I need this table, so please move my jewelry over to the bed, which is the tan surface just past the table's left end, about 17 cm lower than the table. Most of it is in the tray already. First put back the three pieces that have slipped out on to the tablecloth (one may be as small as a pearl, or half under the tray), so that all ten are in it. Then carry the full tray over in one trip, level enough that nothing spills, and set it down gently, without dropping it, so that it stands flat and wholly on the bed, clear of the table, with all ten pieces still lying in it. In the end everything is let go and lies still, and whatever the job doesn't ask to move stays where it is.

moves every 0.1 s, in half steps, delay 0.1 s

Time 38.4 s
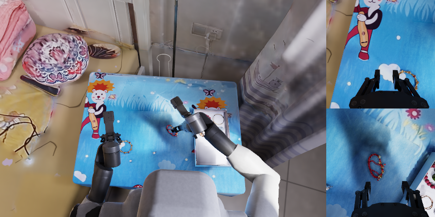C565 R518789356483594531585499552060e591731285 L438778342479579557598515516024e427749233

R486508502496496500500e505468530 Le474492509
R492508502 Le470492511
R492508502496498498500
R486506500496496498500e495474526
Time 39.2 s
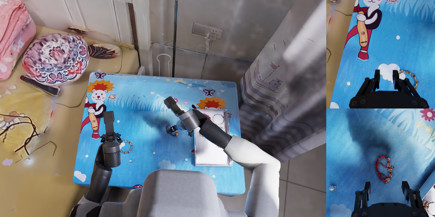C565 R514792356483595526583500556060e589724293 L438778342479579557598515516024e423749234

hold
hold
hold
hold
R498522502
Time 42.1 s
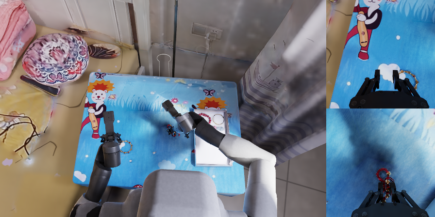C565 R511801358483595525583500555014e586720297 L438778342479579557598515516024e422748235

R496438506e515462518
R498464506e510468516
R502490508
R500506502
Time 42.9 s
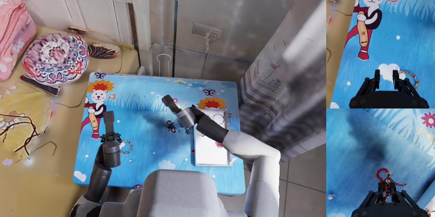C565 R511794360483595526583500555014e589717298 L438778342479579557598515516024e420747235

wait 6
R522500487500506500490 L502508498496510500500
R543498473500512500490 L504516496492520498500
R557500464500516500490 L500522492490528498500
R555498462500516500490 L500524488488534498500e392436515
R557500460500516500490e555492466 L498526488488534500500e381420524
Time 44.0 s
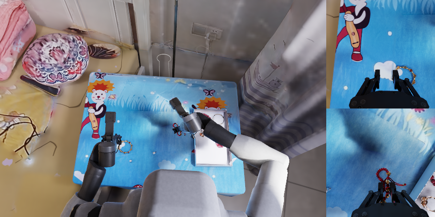C565 R522794353486595528589499546014e597717293 L441782341494584554599511495024e409741237

R557498460500516500490e553490464 L494524490488534502500
R561500460498516500490 L500526488488536498500
R557500460498516502490 L498524490488534498500e421408540
R559498462500516500490 L496528488488534500500e431406546
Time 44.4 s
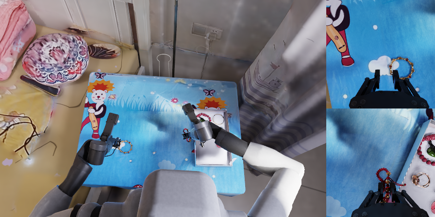C565 R535794345490595530594500533014e609715283 L442787338511588546594506465024e390723244

R559498460500516500490 L496526490488536500500
R559498460500516500490 L500526490488536498500
R559498460500518500490 L500524492490534498500
R557498460500518500490 L496514496494518500500
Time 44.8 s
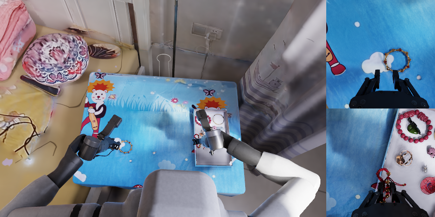C565 R546793338493595531597500523014e617713275 L443792336523591535583501444024e382712250

R559500460498516500490 L496504500
R559500460498516500490 Le496488510
R559498462500516500490 Le496486510
R557504460500516500490
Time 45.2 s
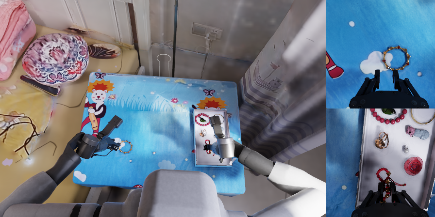C565 R560793330497595532600500509013e624708264 L443792336523591534582501443024e381709252

R557510462500516500490
R543534469498512500490
R531554477498508500490
R517564482
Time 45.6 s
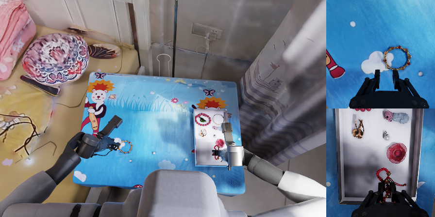C565 R568801325499595532600500502013e627706259 L443793336523591534582500443024e381708253

R506564490 Le496488510
R500546494 Le496486510
R502530494e492520496 L496498502
R502514498500500500533e496514494
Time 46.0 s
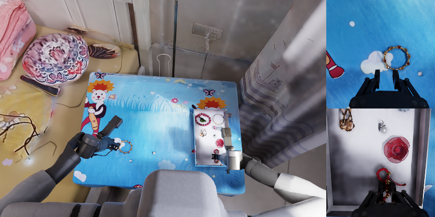C565 R568808324500595532600500501013e626709259 L443793336523591534582501443024e381707253

R498504498500502500533
R500500500500502500526
R500500498498500500508
hold
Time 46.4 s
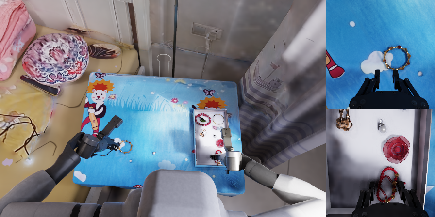C565 R568809324500595531600500501045e625710258 L443792336523591534582501443024e380707254

hold
hold
hold
R500472500
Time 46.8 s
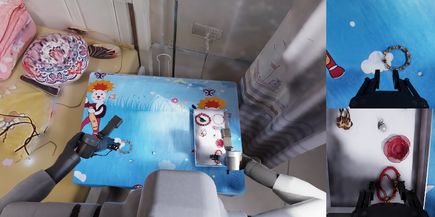C565 R568809324500595531600500501046e626709258 L443792336523591534582501443024e380707254

R500444500
R504428512506500500500
R507428520508500500500
R508448516
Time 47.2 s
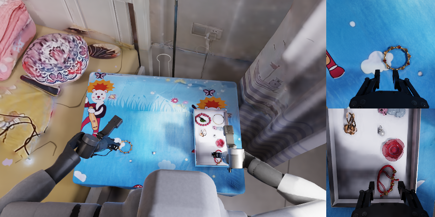C565 R569795326500594533600500501046e628705256 L443792336523591534582501443024e380707254

R513458528510500500500
R521460539514502498500
R527460549518504499500
R528466553520504501500 Le498490508
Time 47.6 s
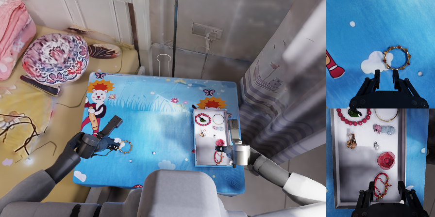C565 R573787335501590543600500499046e629702255 L443792336523591534582500443024e380706254

R530470555518502501500 Le498490508
R532472555518502499500
R532470555518504499500
R532472553518504499500
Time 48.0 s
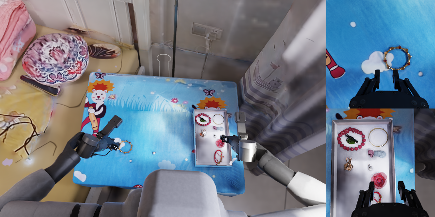C565 R579782345502585553600500497046e630700254 L442792336523591534582501443024e380706254

R532468553520504499500
R531466549518504501500
R527456543518502501500e502498486
R523450537518502499500e502496484
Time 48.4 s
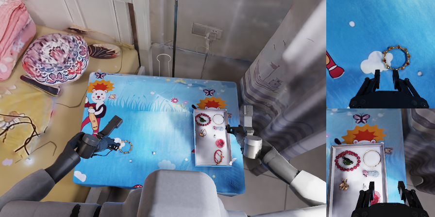C565 R585773356504575566600500495046e631698252 L443792336523591534582500443024e380705254

R511468518512502500500
R502472506508500500500
R502470502506500498500
R502468504506500498500
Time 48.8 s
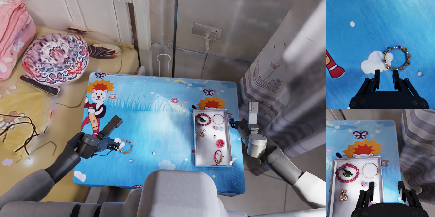C565 R586768358504571570600500494046e631697251 L443792336523591534582501443024e380705255

R502472504506500500500
R502476502506500500500
R500482500 Le498492508
R498484500504500500500 Le498490508
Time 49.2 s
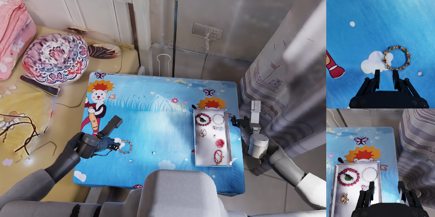C565 R587763359505569573600500494046e632695249 L443792336523591534582500443024e380705255

R500484502
R502484502502500500500
R502486502504500500500
R500492500
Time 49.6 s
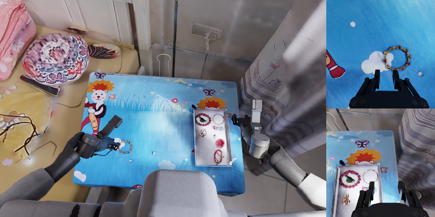C565 R587760359505567574600500493046e632695249 L443792336523591534582501443024e380704255

hold
hold
hold
hold
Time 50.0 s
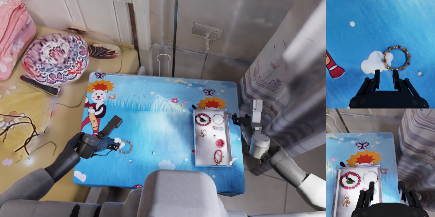C565 R587760359505567575600500494046e632694248 L443792336523591534582501443024e380706256

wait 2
L504522508
L510546516498504500500
L516558514
L512556514
L512548510
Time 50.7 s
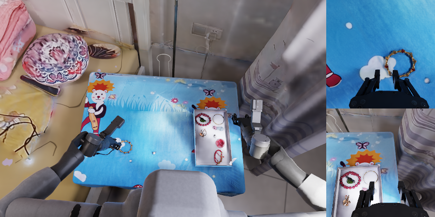C565 R587760359505567575600500494046e632694248 L444804340523592533581501441024e384713258

L510542506
L508530504
L508522502
L508514504
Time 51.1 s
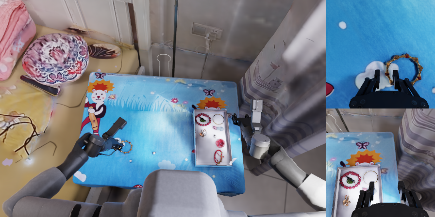C565 R587760359505567575600500494046e632694248 L445809341523592533581500441024e386717259

L506510502
L506506502
L506508502
L504506498500502500475
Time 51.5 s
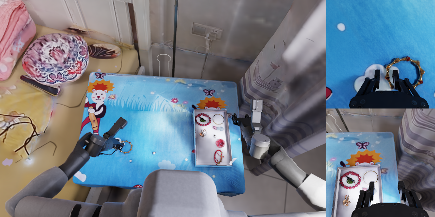C565 R587760359505567575600500494046e632694248 L446810342524591533581500441018e387718259

L500502494498502500476
L500500496498500500488
L500498498500500500492
L502500498500500500492
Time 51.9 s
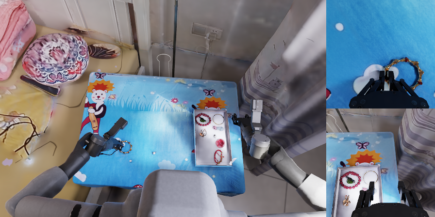C565 R587760359505567575600500494046e632694248 L445811341524592533581500441008e387718260

L502500498500500500492
L504486502
L506466502
L504444504
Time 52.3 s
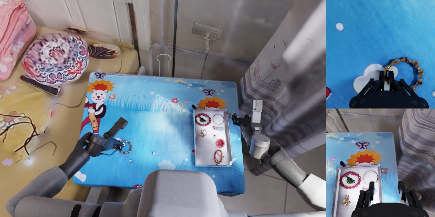C565 R587760359505567575600500494046e632694248 L446807341524592532581500441008e386716259

L502432506
L502432508
L504436508
L502462506
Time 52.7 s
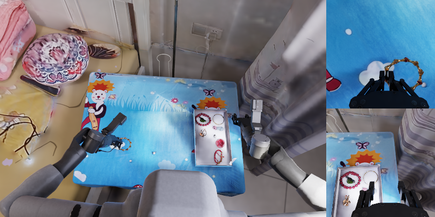C565 R587760359505567575600500494046e632694248 L446795341524592532581500441008e384713259

L502490504
L502504502
L504506502
L500500500
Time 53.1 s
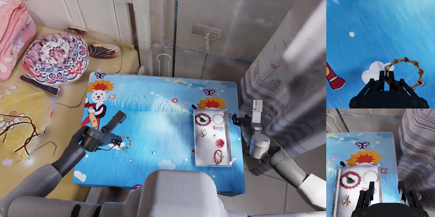C565 R587760359505567575600500494046e632694248 L446794342523592533581500441008e383712259

L500500500
hold
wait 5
L528500497500506500492
L554500496500512500492
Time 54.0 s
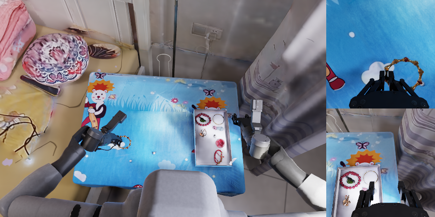C565 R587760359505567575600500494046e632694248 L447795342523592532580501440008e385714260

L572496494500516498492
L574496494500516498492
L576496494500516500492
L578496492500516500492e523518539
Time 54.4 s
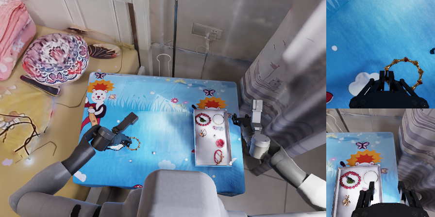C565 R587760359505567575600500494046e632694248 L462795341527592529573500432008e389719265

L578494494502516498492e523512543
L574494496502518500492
L574496494500518500492
L574496494500516498492
